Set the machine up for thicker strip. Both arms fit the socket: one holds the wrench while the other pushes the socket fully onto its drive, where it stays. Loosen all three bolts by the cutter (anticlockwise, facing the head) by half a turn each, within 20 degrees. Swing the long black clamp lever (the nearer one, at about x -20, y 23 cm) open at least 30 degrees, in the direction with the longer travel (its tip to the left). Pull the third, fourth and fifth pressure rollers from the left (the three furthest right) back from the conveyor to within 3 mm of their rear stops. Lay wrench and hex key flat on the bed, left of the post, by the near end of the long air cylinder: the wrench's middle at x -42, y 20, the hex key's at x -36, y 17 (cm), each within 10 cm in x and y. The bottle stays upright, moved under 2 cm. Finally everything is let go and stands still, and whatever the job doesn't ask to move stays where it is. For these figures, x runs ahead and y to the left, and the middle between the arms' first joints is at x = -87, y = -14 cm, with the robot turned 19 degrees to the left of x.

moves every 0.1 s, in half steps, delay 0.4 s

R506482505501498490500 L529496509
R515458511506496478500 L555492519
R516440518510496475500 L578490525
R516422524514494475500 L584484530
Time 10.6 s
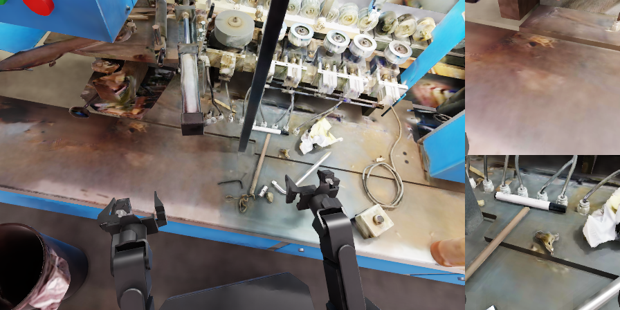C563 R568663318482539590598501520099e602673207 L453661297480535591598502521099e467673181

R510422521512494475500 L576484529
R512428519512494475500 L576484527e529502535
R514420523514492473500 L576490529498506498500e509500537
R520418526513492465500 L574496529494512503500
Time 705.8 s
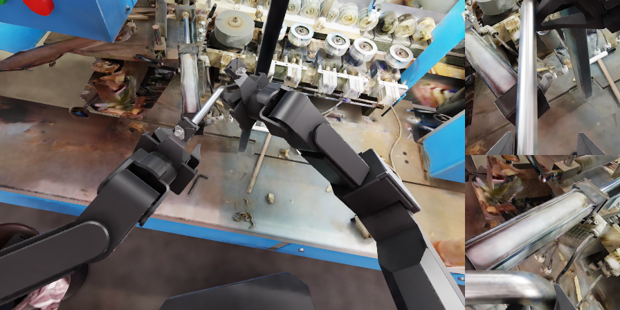C563 R505606340436547561556474579015e602619288 L491605309538548580581525447041e406581233

L481500508480502472500
L483498511480504472500
L483502509480504472500
L483502511480502472500
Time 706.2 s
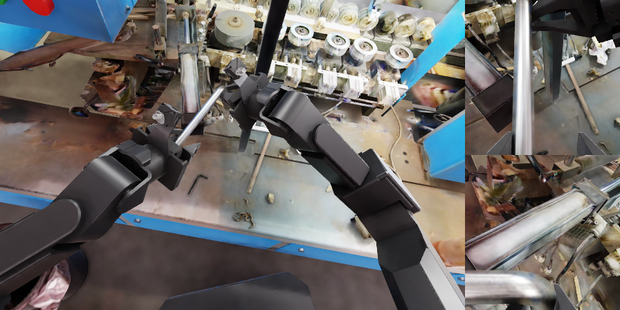C563 R505606340436547561556474579015e602619288 L491605309552550570580501440041e404585229

L483502509480502472500
L483500509484502474500
L483502509484500474500
L483504507484500474500e499532490
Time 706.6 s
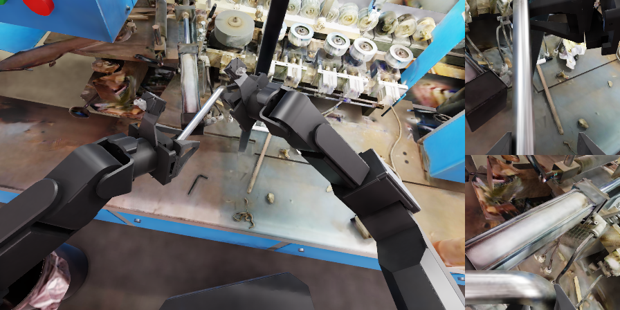C563 R505606340436547561556474579015e602619288 L491605308565548559574477437041e403588227

L485504509486500475500e499534490
L489502507488500473500
L493502507490500477500
L497500506490500477500
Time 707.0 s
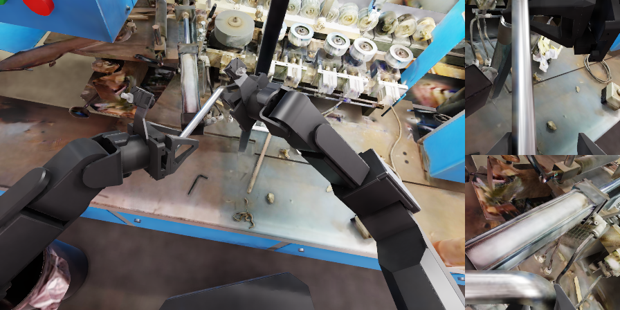C563 R505605340436547561556474579015e602619288 L491605308575542551565458437041e403591227

L497502506490498475500
L502502504490500475500
L502504502490502477500
L502500504495500486500e508534501
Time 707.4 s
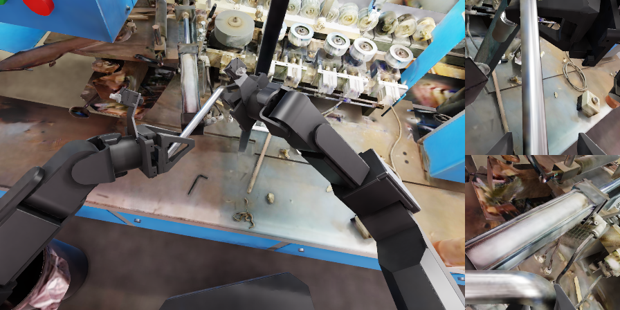C563 R505605340436547561556474579015e602619288 L490605308582533546557443441041e403596225

L501502506499498494500e506528501
L504500504
hold
hold
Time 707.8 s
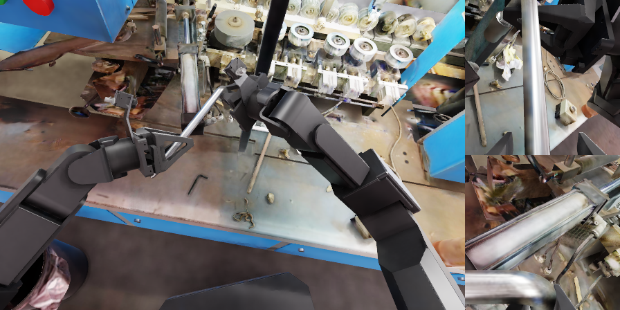C563 R505605340436547561556474579015e602619288 L490605308586524544547432444041e403600224

L500498504492502497488
L495496508482502498488
L491490515478500498493
L491486513488498499500e507512511
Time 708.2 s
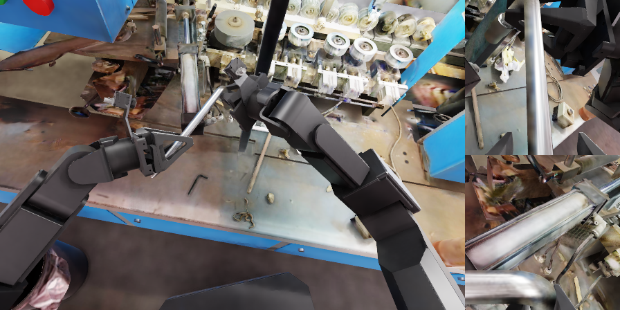C563 R505605340436547561556474579015e602619288 L490605309587523545547431444041e404602224

L495488510496498500471e508518505
L500492504502500496471
L500502500500500498484
L502504498500500500486
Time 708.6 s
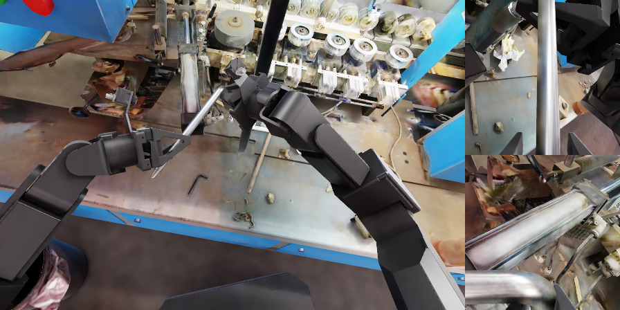C563 R505605340436547561556474579015e602619288 L489606310587528541546425453028e404602225

L504504498500500500486
L502504498498502500486
hold
hold
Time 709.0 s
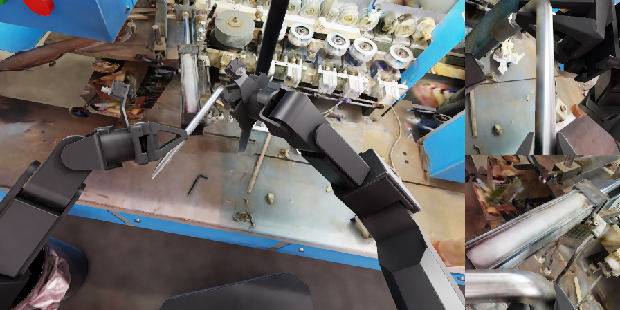C563 R505605340436547561556474579015e602619288 L488604311587527542546425453014e405604226

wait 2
R500502500500500500520
R500502500500500500520
R502500498500500500524
R503500494498500500508 L502492502
R516490481 L502492502
R525482470 L502496500
R529480466
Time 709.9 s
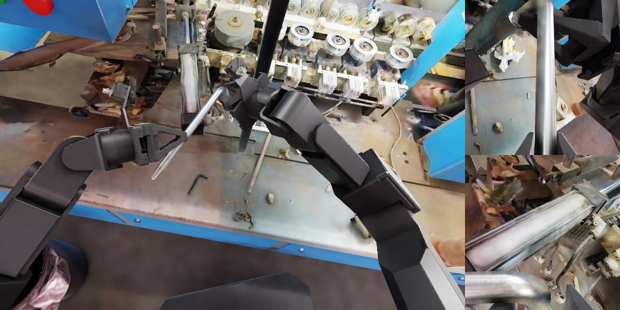C563 R505605340436547561556474579033e603618288 L488605311587528541546424454014e405604226

R526490474
R520500480 L498496502
R517506485 L498490502
R517510489 L498490502
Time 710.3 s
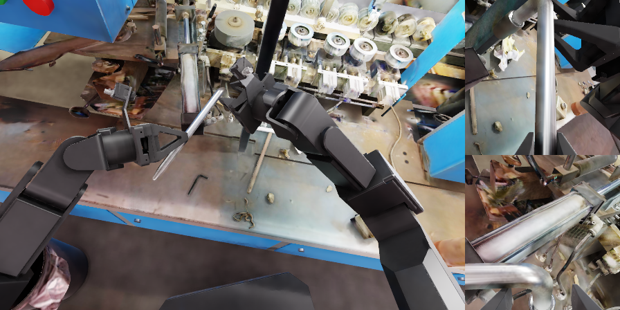C563 R508601337435546561556475579038e604618287 L489606310587528540546424454014e405604226

R517512491 L498490502
R515512491 L498492502
R513514491 L498492502
R513514491 L498492502
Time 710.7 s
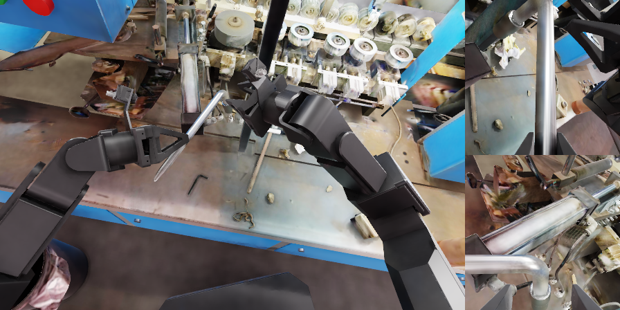C563 R511597333435544561556474579038e607618287 L489607310587528540546424455014e405604226

R511516493 L498494502
R508520499 L498496500
R504522500
R504522500
